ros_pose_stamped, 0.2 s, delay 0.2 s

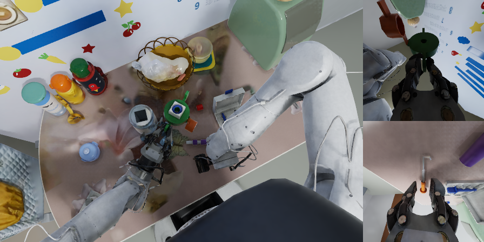R 201 -236 20, -7 -26 -96, 97 -26 0, 33. L 371 -69 228, 43 -88 21, 89 45 6, 8. Camera 213 -20 914, 22 -14 -97, -54 -84 0
right_pose: {position: {x: 0.2007, y: -0.2355, z: 0.0199}, orientation: {x: 0.786, y: 0.602, z: -0.109, w: 0.084}}
right_gripper: {position: 0.0329}
left_pose: {position: {x: 0.3713, y: -0.0691, z: 0.2281}, orientation: {x: 0.349, y: 0.523, z: -0.391, w: 0.672}}
left_gripper: {position: 0.0085}

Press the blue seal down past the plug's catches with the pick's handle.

right_pose: {position: {x: 0.1997, y: -0.2372, z: 0.0149}, orientation: {x: 0.789, y: 0.598, z: -0.110, w: 0.084}}
right_gripper: {position: 0.0000}
left_pose: {position: {x: 0.3712, y: -0.0693, z: 0.2280}, orientation: {x: 0.348, y: 0.524, z: -0.391, w: 0.672}}
left_gripper: {position: 0.0000}
